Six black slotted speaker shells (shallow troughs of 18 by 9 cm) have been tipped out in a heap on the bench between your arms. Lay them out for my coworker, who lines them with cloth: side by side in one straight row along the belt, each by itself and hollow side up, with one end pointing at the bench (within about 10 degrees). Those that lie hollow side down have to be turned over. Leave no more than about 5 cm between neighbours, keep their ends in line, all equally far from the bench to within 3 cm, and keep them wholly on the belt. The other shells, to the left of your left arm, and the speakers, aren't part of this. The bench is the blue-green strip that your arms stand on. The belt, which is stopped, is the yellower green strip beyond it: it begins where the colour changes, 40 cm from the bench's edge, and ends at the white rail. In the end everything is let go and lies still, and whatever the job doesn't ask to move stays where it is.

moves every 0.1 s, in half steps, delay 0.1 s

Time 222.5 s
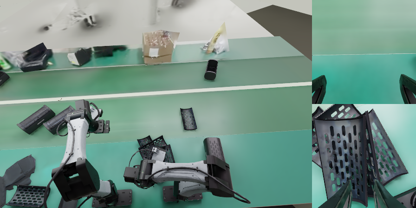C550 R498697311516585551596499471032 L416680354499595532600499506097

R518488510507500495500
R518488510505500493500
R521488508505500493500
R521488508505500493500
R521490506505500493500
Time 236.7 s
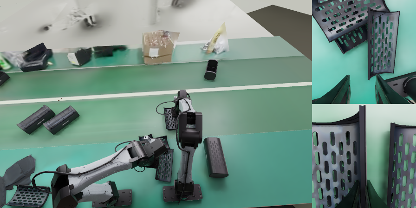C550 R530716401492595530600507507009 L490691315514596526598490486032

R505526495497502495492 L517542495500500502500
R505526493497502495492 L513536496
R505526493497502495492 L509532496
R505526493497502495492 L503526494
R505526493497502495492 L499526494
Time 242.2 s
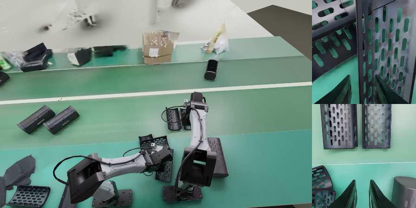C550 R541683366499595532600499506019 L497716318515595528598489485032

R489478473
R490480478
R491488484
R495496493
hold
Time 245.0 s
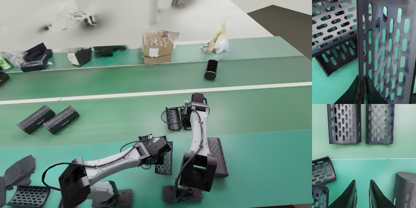C550 R540680362497595532600501507019 L494697325518593531598484491006

L428460516490506498494
L431476519493508497494
L436480524495510493494
L439484529498512491494
L441494529498512491494
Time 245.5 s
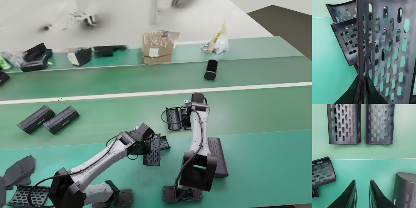C550 R540680362497595532600501507019 L476693333516595527599484498006

L443502530498514491494
L445506530500514490494
L445512532500514490494
L447520532500516490494
L450526537498516489494
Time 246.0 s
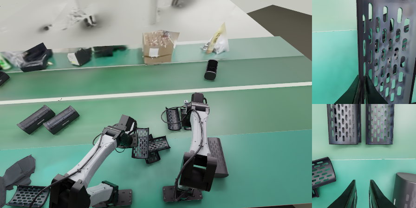C550 R540680362497595532600501507019 L460694341518595526598481501006

L451526541500516490494
L454522548502516488494
L454514556509514487494
L453504564511514488494
L450498570514512489494
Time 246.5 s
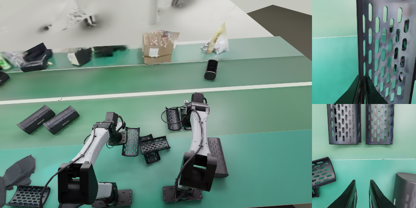C550 R540680362497595532600501507019 L445701347521596519598478503006

L449496572514512489494
L473494554512512490494
L479492547512512490494
L481490543510512490494
L479490543510510490494
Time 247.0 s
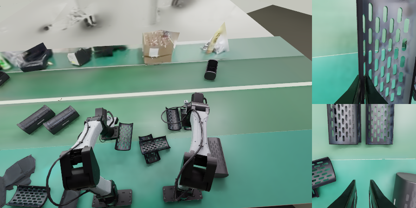C550 R540680362497595532600501507019 L435701356523595521597476502006

L477494536506506491494
L489496526506508491494
L496494522504508491494
L500494518504508491494
L501494516502506490494
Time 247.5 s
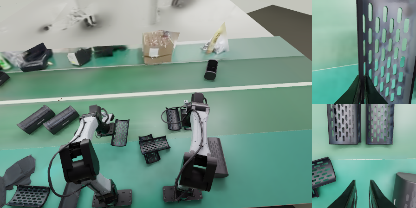C550 R540680362497595532600501507019 L429701361524594523597475501006

L502496513502506490494
L502496511500504490494
L502496509500504490494
L507496507500506490494
L511496504500506490494
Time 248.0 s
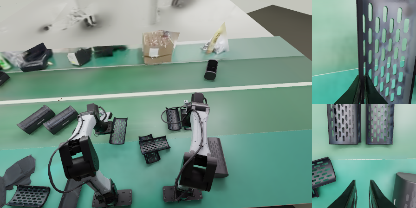C550 R540680362497595532600501507019 L426700364524594524597475501006

L516498501500506490494
L516498499500506490494
L516498501500504490494
L516498501500504490494
L514498501500504492494
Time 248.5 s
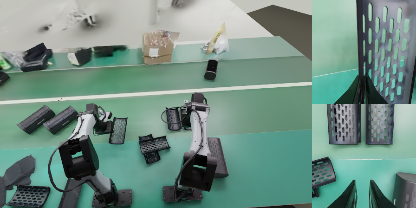C550 R540680362497595532600501507019 L426700364526594523596473500006

L510498500
L506498499
hold
hold
hold
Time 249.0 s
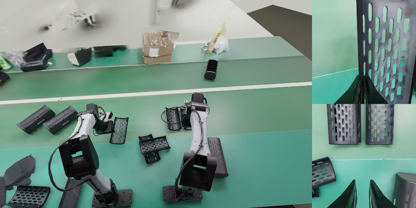C550 R540680362497595532600501507019 L428700364529593523595470499006

hold
L486506509
L474508517
R490504508500500500513 L451514531500498498494
R482508517498500500513 L433516538498496498494
R479510522498500500508 L436514536
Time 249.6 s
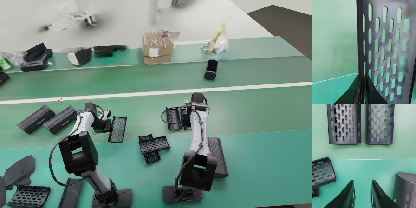C550 R540681362496595531600502507031 L421702368529593523595470500006

R464514538 L436514536498498498494
R454516550498502498500 L438512535497500495494
R445518561 L435512538497500493494
R444520567496506497500 L434518536497500493494
R445520565496508497500 L439522529495500493494
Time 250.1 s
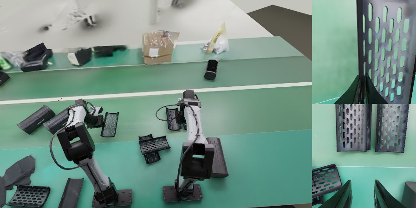C550 R530686371495596528599502510031 L406705379530592524595468503006

R444520567496508497500 L441524529493500493494
R461514545498508498500 L462518515493500493494
R461520543499508496500 L469528510493500493494
R461526545497508495500 L475538505493500493494
R453532554497508495500 L469546514493500493494
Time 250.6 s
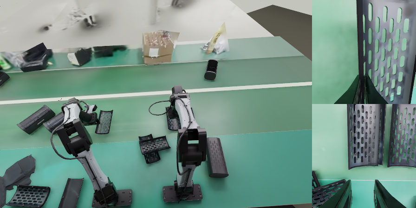C550 R522690382497597525600501508031 L396709385532592524594466504006

R459528541496506497500 L474540509493498493494
R472530529496506497500 L485536501495498493494
R483528523498506498500 L497528495495500495494
R485530524499506496500 L501526496
R482530521 L500530498
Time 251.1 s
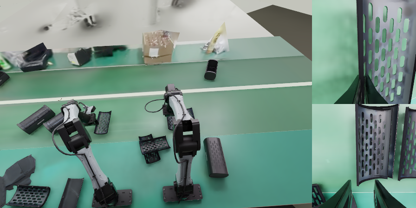C550 R516697389497597522600501507031 L391715387534592522593464505006

R482526519 L498530498
R484518517500502498500 L496526499
R489512512 L496520501
R492512509 L496518501
R491514506 L496518501
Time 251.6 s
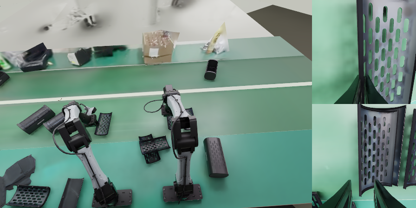C550 R515700391498598522600501507031 L392718386535592520593464505006

R491520506 L496520501
R491524504496502497500 L495522503
R491522502 L495522503
R492516498 L496522501
R492508500 L496520501
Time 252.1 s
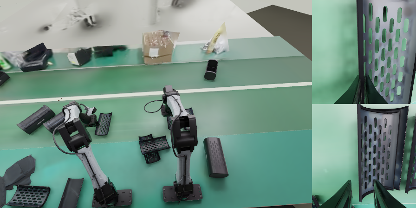C550 R515703392498598521600501507031 L392718387535592520593464505006

R492504500 L496518501
R492504500 L498518502
R492504500 L498518500
R494504499 L498518500
R498504500 L501514496
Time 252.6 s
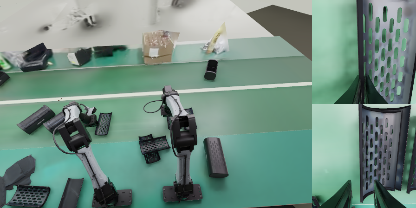C550 R513703392498598521600500507031 L391719387534591521593464505006

L501510496
L502504498
hold
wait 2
R499512506502500502500 L500500498498500500514
R496526511 L500502498498498500512
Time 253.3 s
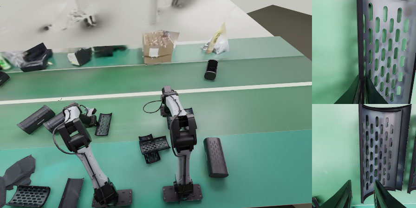C550 R514703393499598521600500506031 L391721387535591521593463505008

R495550513501500504500 L497492495498498500509
R495572513499498506500 L495482493
R497570506499498506500 L493454484501498504500
R496560501497498506500 L490426476502498509500
R494538499499498506500 L489420473502498511500
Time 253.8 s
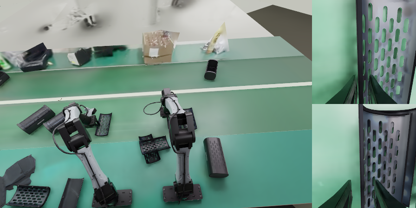C550 R513713396499598522600500506031 L391721386535591521593463506017

R494524497 L501396462505498517500
R496522489495498503500 L512384451508498524500
R498524481493498503500 L523378443509498528500
R498524481491498504500 L508400469510498524500
R498522481493498505500 L513414476511498525500
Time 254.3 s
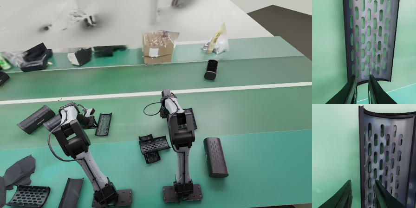C550 R513714397499597524600500506031 L394706377528593522595470506017

R498520481493498505500 L525428468510496524500
R498520481493498505500 L540426453509496526500
R498520481493498505500 L527422469511496525500
R497514485493498503500 L523416476515494527500
R498508491 L526424470515492527500
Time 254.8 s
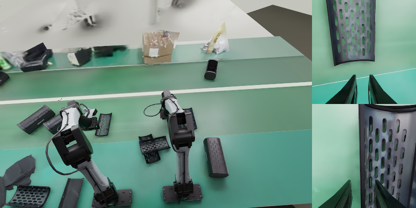C550 R513716395498598522600501506031 L401698369520595524598478504017

R501504496 L538428452511492527500
R501504496 L527432467512494523500
R503502496 L519430473514492523500
R502502498 L518438473512492523500
R502502498 L521446465510492520500
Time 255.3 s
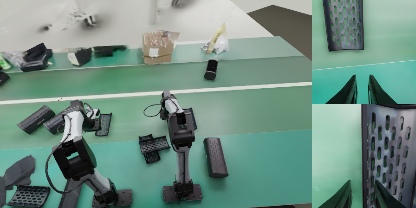C550 R512716395497598521600502506031 L410691361512596526599487504017

R502502498 L518442471510492520500
L511446476511492518500
L506456481509492516500
L506464479506492513500
L504464478506492511500
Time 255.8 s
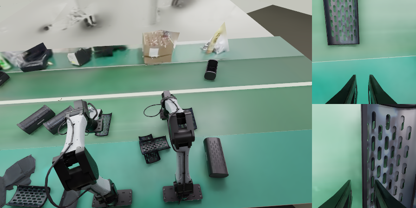C550 R512716395497598521600501506031 L414686358505596529600493503017

L504462478506494511500
L505462476506494511500
L507462477506494511500
L507466477504494511500
L502468478504494509500
